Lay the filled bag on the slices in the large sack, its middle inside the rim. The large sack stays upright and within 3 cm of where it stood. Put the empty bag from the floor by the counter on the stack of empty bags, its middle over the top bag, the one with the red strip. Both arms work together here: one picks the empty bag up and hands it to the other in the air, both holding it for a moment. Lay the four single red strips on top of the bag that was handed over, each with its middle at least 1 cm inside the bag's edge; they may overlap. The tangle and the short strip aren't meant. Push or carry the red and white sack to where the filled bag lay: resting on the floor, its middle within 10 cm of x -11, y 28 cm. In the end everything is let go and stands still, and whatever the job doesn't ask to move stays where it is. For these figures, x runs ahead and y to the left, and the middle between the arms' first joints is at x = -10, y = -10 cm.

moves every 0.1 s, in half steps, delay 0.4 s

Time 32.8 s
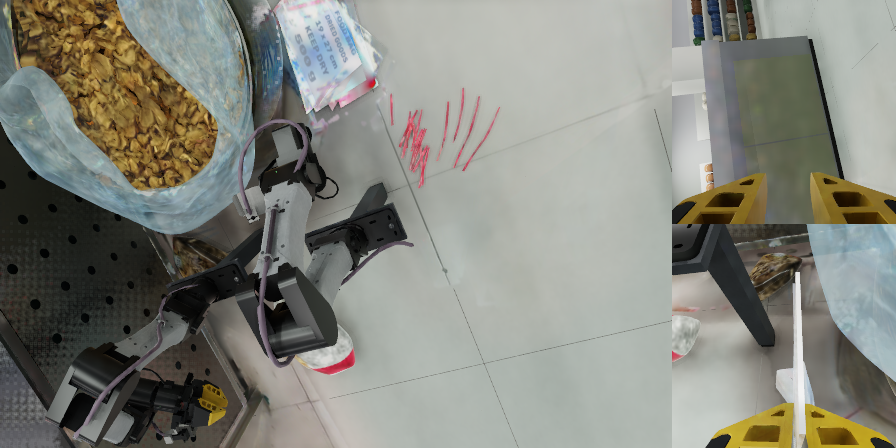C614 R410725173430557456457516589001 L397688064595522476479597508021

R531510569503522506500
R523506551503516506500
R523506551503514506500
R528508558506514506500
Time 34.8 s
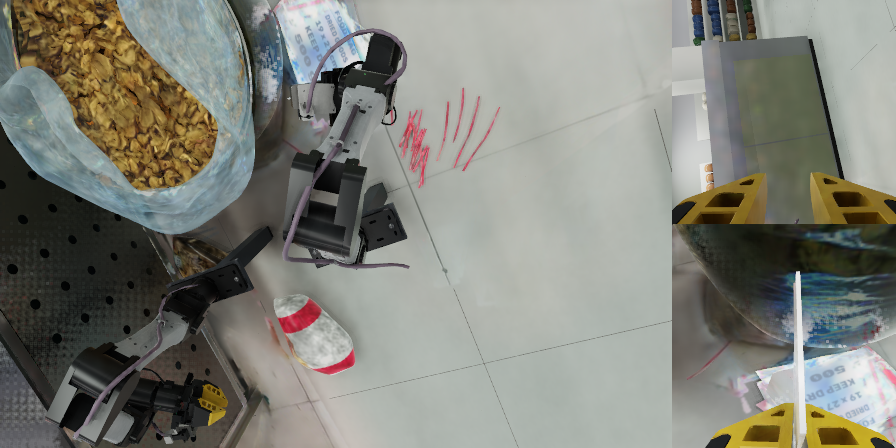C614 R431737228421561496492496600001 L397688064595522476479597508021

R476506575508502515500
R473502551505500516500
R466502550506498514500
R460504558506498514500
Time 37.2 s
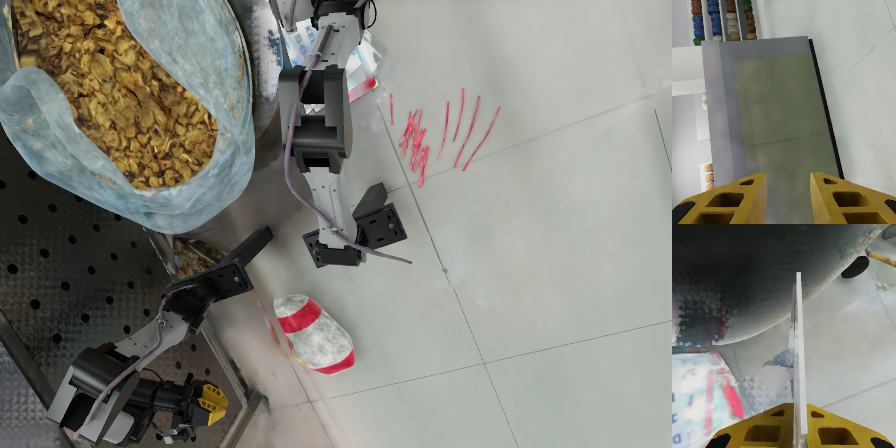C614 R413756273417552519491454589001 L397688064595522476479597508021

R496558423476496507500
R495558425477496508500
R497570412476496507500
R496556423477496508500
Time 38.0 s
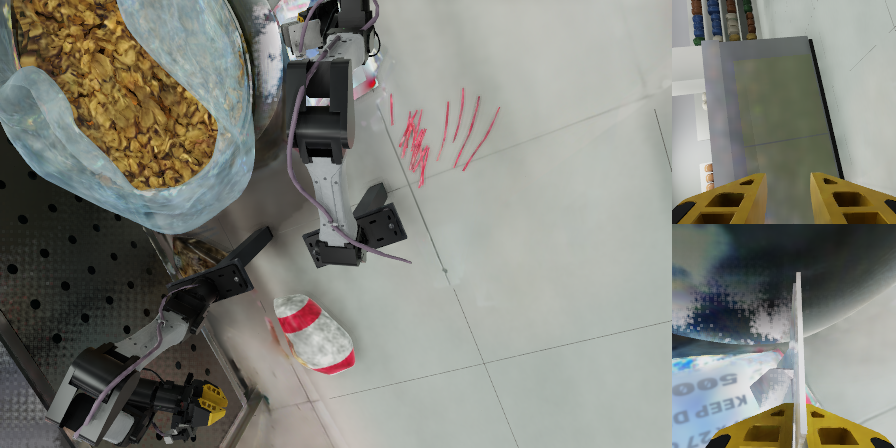C614 R414773257417555510491469595001 L397688064595522476479597508021

R498572406476496507500
R500560416480496508500
R500558416480498508500
R501560417480498508500
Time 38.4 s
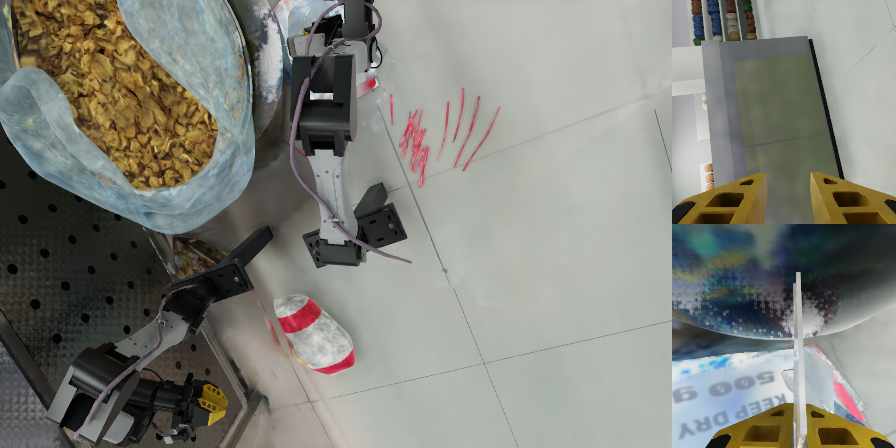C614 R414782249417556505491477597001 L397688064595522476479597508021

R500556419478498507500
R503558418478498507500
R502558424481500506500
R502552433483500507500
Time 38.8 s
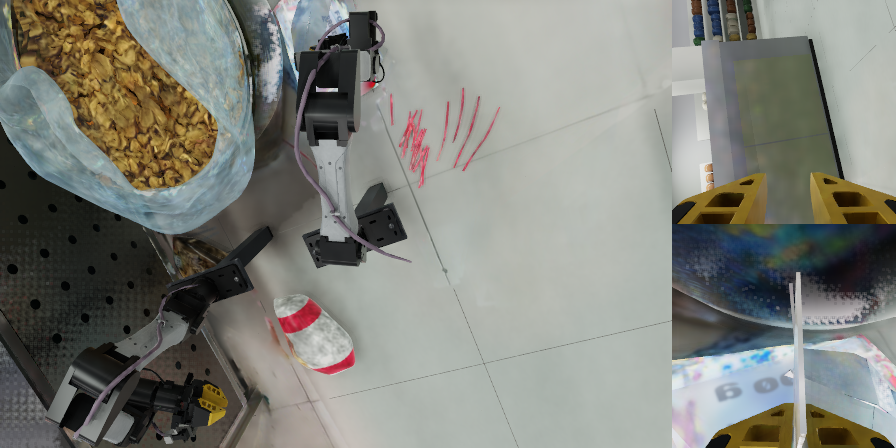C614 R415792240418557500490485598001 L397688064595522476479597508021

R504554434483500507500
R504556434483500507500
R503550438486500506500
R510526435491500491533
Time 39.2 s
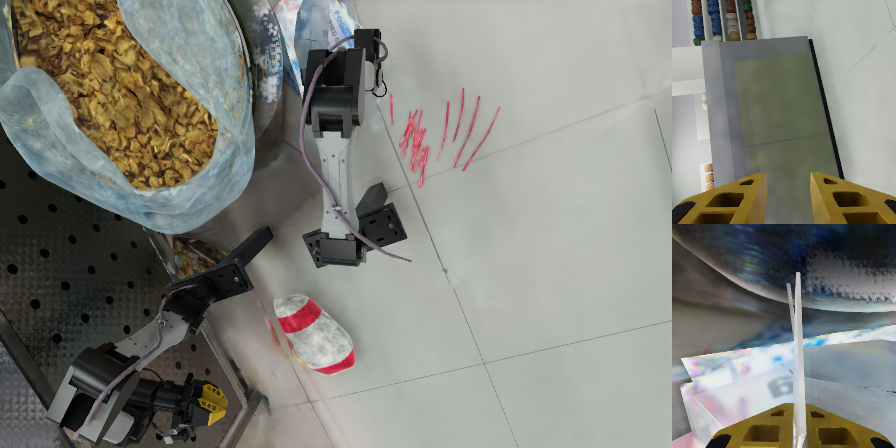C614 R415803228418557494490495599001 L397688064595522476479597508021

R517502439496500478533
R524488438496500466518
R526476451497502460500
R537456472500502457500
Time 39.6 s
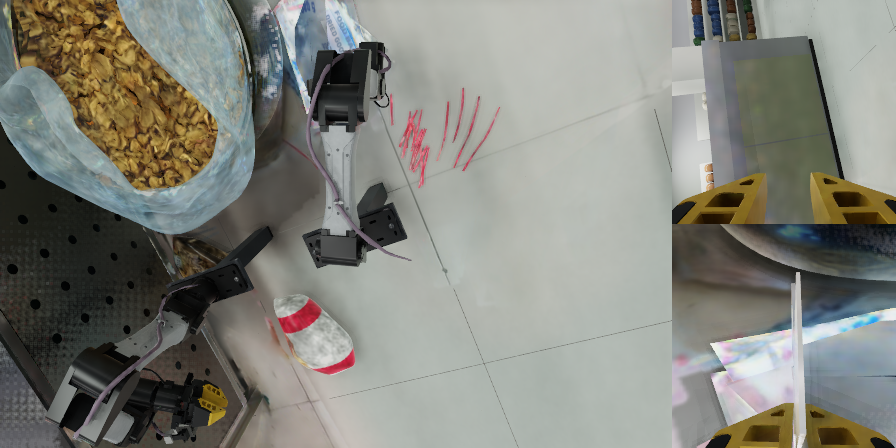C614 R416812221419558491490500599015 L397688064595522476479597508021

R549440481501502455500
R540452489501502469500
R539448496502504476500
R538444493500506479500
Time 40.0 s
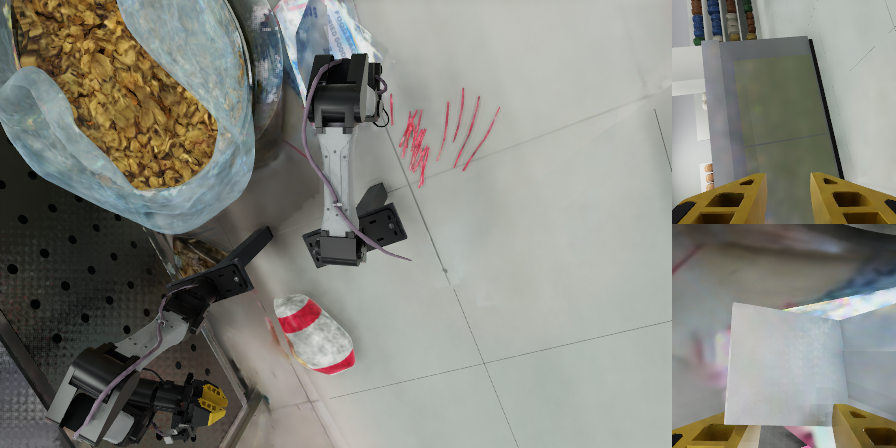C614 R422810211432573491490502599033 L397688064595522476479597508021

R536436492498508483500
R531442501500508487500
R520450497498512492500
R509456487496514495500
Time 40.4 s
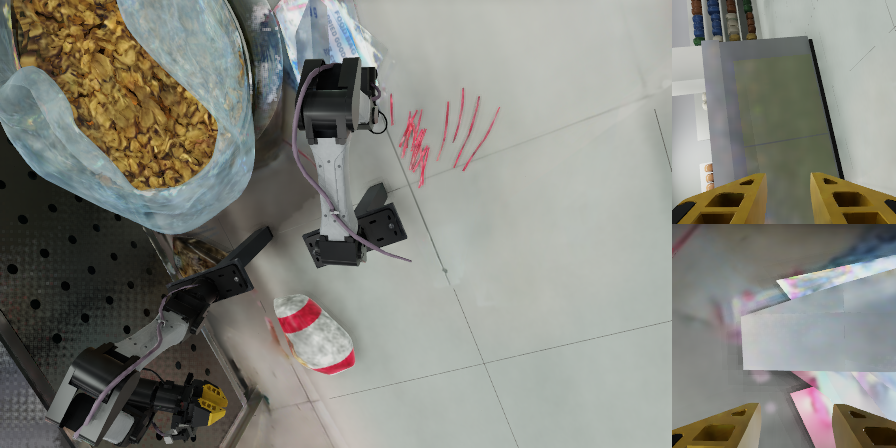C614 R428803210446584493491502600033 L397688064595522476479597508021

R503460486494516499500
R502462488495514502500
R500464496498514504500
R497466496498512504500
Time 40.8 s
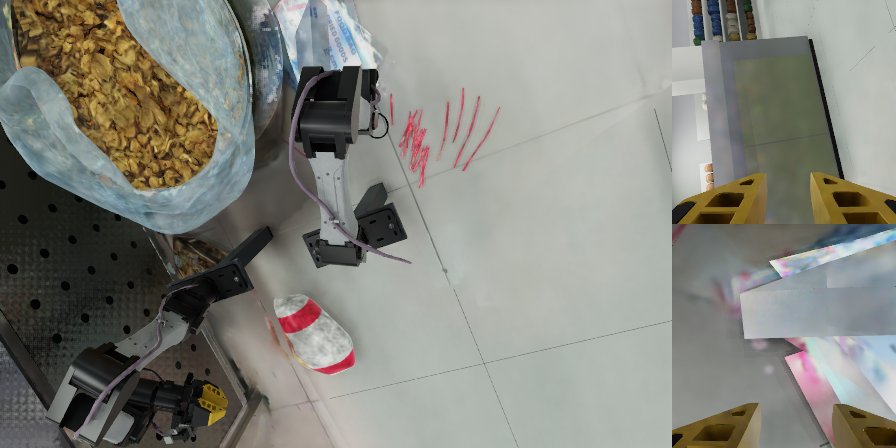C614 R432795211452588497495501600033 L397688064595522476479597508021

R498468495498512504500
R499468493498512504500
R497472494498510504500
R497476494497508505500
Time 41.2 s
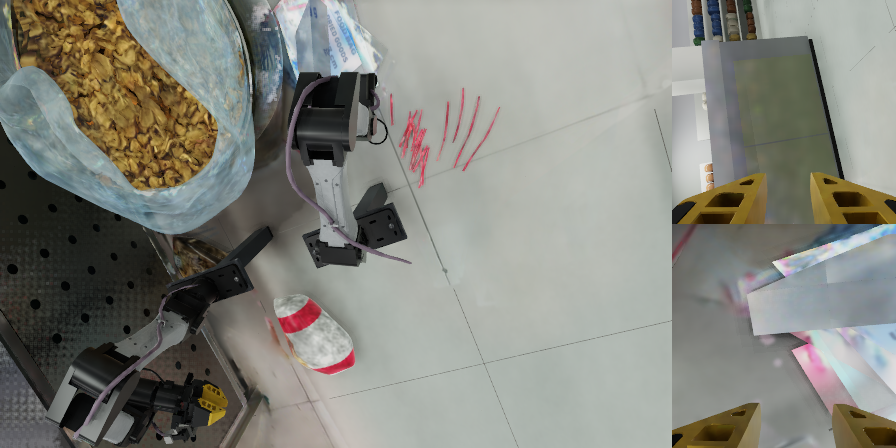C614 R433792210453589499501502600033 L397688064595522476479597508021

R497482494497504505500
R497484494497504505500
R496484491
R496484491
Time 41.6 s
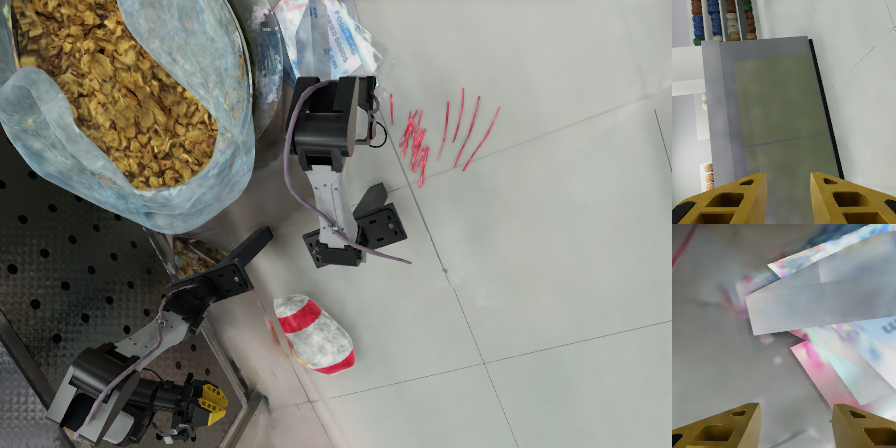C614 R433790211454589501505502600033 L397688064595522476479597508021

R495486493
R495490497
R495494497
R496496498
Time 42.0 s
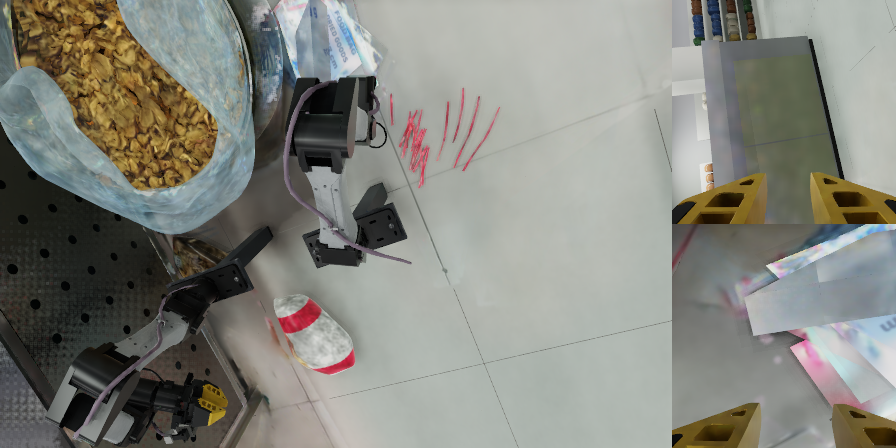C614 R434789210454589501507503600033 L397688064595522476479597508021

R496498498
hold
hold
hold
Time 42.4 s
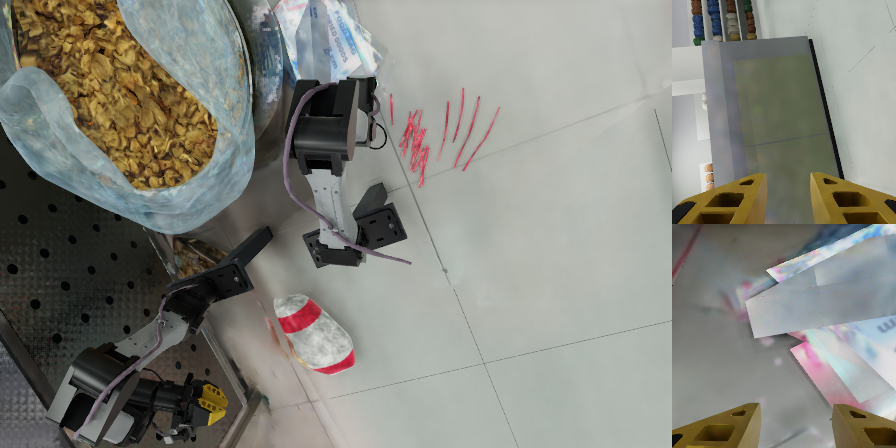C614 R433788210453588501507503600033 L397688064595522476479597508021

R522504498496514495525
R542508498493528492525
R558512497490540490511
R565516496487544486500
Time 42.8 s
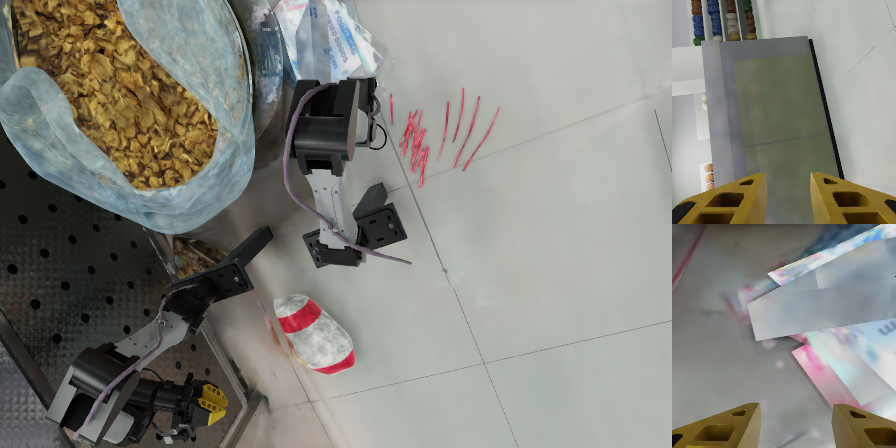C614 R433788210452588501507503600033 L397688064595522476479597508021

R566518495486544484500
R566520490484546483500
R567520488483546484500
R568522487482546483500
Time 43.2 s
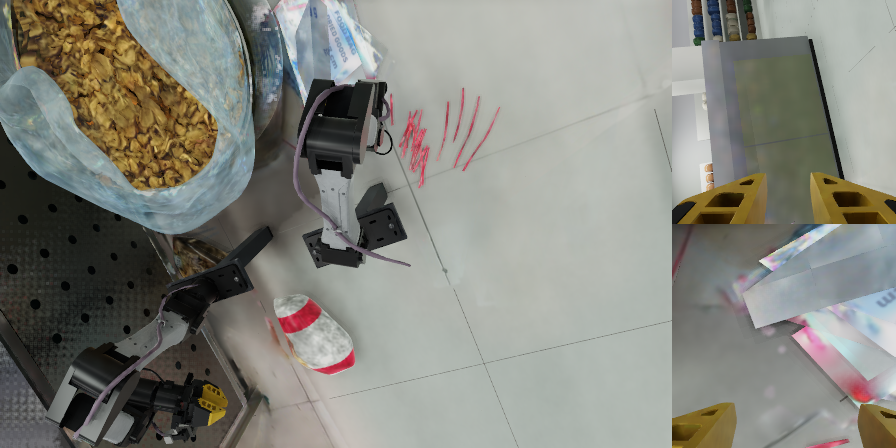C614 R440788210454589505525507597057 L397688064595522476479597508021

R568522487482546483500
R568524484482546483500
R568524479482546483500
R566526478479546484500
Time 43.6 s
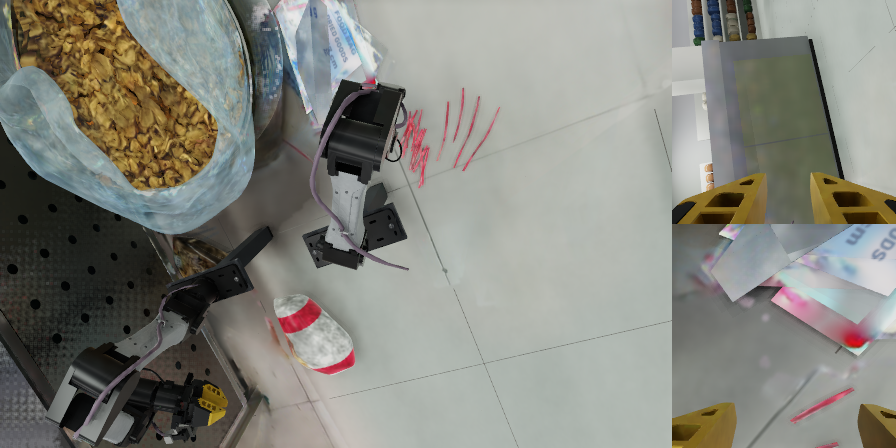C614 R450789210461592510549511587057 L397688064595522476479597508021

R566526478479546484500
R568528484481548485500
R570528483479548484500
R568530482479548484500
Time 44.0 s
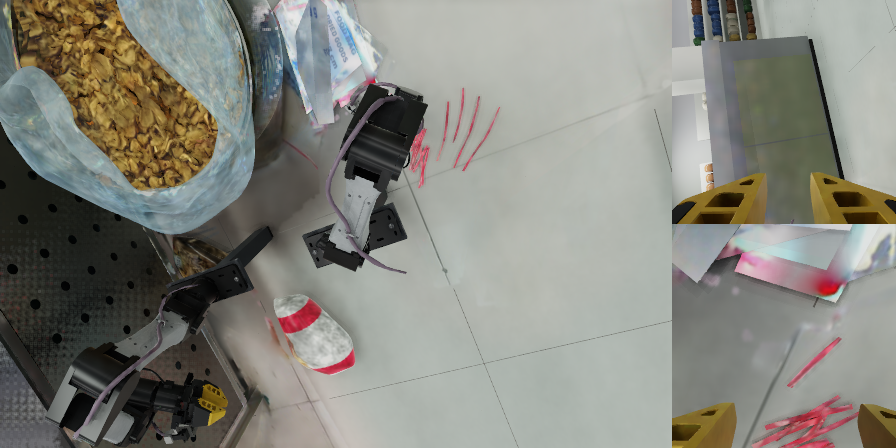C614 R461790209470594513569513571057 L397688064595522476479597508021

R568530479479548484500
R566530478479548484500
R565532476478548486500
R565532476478548486500
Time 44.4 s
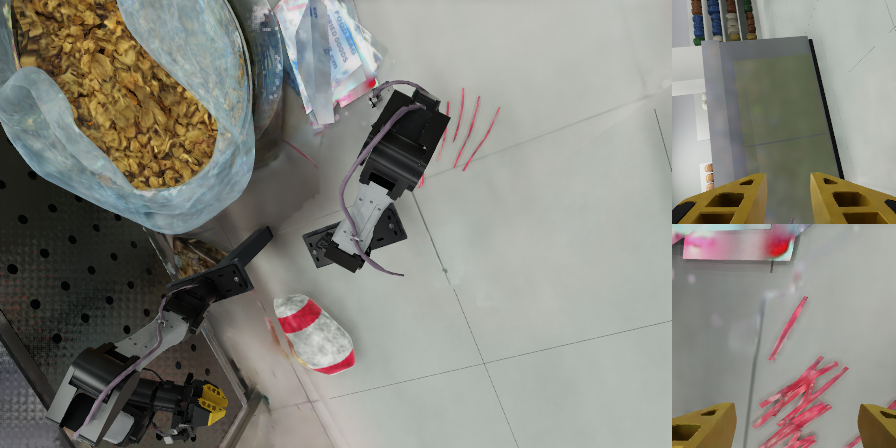C614 R471792209478597513585512551057 L397688064595522476479597508021

R565532476478548486500
R565532476478548486500
R569546473478546486500
R568558470481542485500
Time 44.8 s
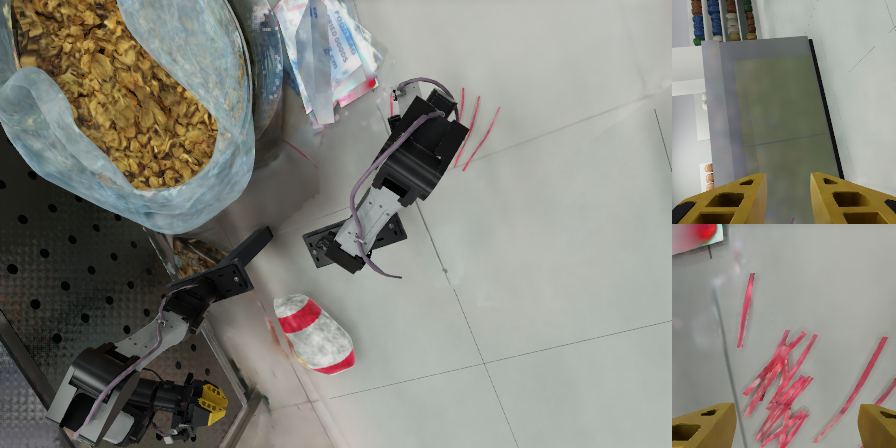C614 R481793209486599510596510527057 L397688064595522476479597508021

R553558469482532488500
R536558467484520492500
R525558470488510493500
R520556470488506496500
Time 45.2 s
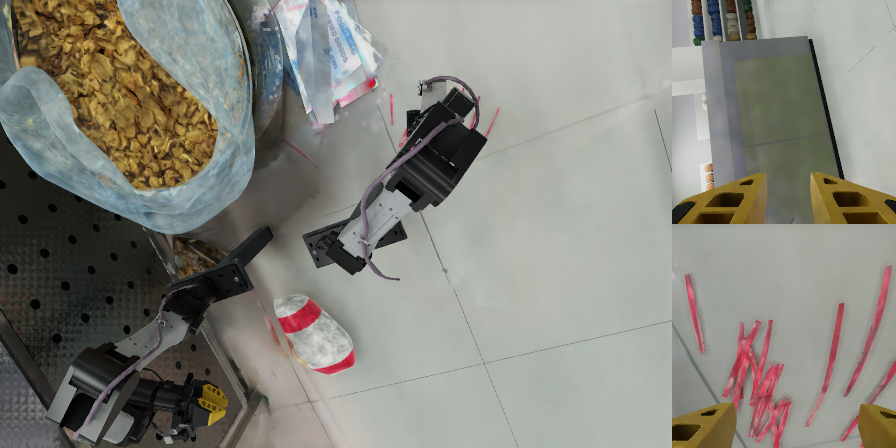C614 R492797208494600506600506502057 L397688064595522476479597508021

R514550469488502496500
R513544475491500495500
R510540476491500495500
R508538477491498495500
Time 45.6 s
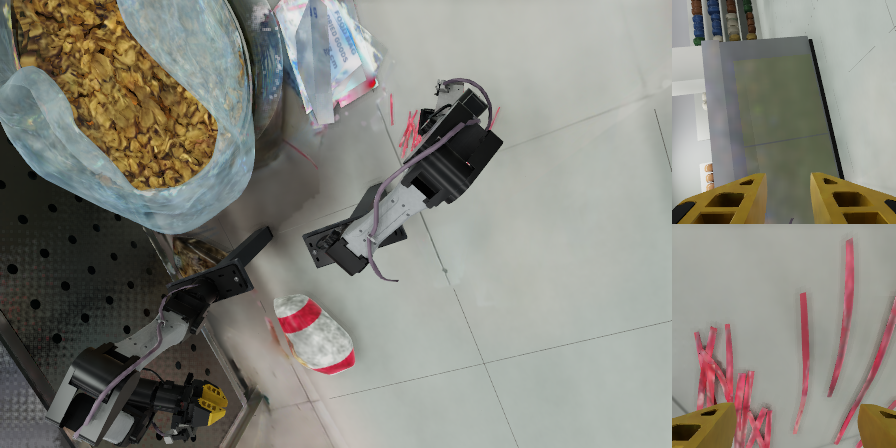C614 R497804205495600503600505492057 L397688064595522476479597508021

R510536478491498495500
R510536478491498495500
R510536478491496495500
R505532478493496496500
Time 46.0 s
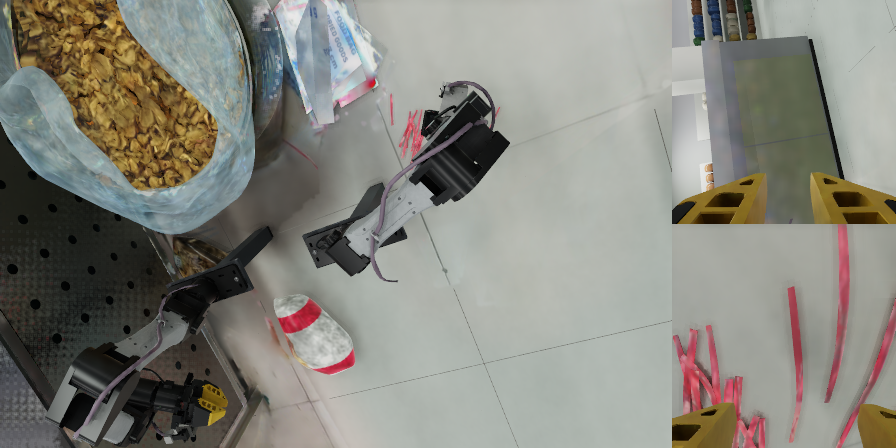C614 R499808204495600502599505490057 L397688064595522476479597508021

R502526479493494496500
R501522480493494496500
R500522482493494496500
R500522482493496496500
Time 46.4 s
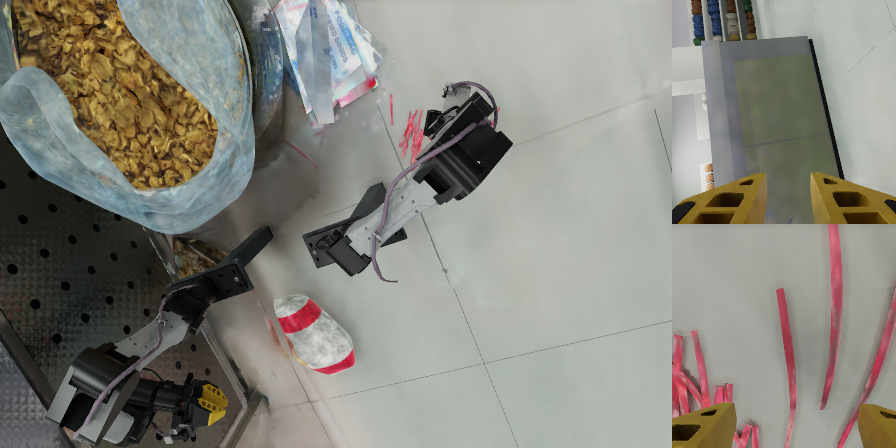C614 R500810204496600502599504489057 L397688064595522476479597508021

R500522482493496496500
R498516483492496498500
R501510489495498497500
R504504497
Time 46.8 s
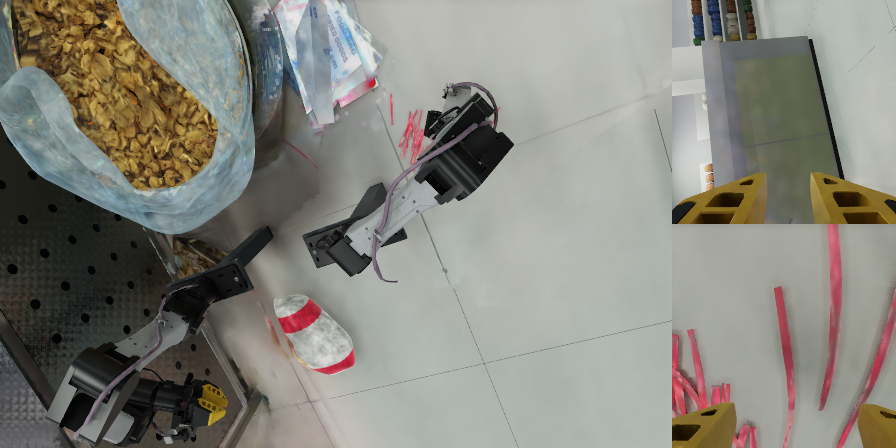C614 R500811203496600502599504489057 L397688064595522476479597508021

hold
hold
hold
hold
